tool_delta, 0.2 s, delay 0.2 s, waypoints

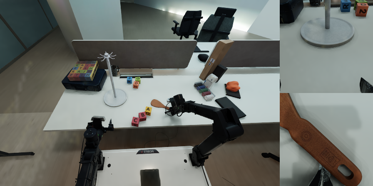R 275 770 476, -11 91 40, 96 0 27, 0. L -231 688 353, 4 28 96, 100 2 -5, 88. Camera 783, 2 75 66, 100 -2 0

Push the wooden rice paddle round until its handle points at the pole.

R522526511497500507500
